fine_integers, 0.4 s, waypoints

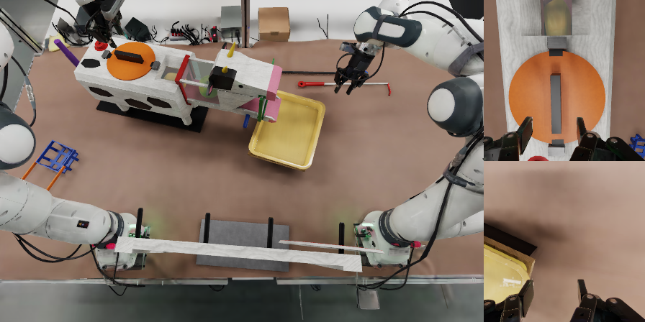R 553 -408 170, -37 23 -90, 4 -96 -26, 51. L 584 441 434, 0 0 -100, -97 25 0, 51. Camera -85 10 1040, 35 2 -94, 0 -100 -2
55281,-40765,17005,-28364,-1333,5437,5100,58383,44076,43358,-19198,24853,-56,5088

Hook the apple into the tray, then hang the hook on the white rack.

60021,-42147,14854,-29030,-8906,4540,5043,58384,44083,43358,-19200,24852,-55,5054
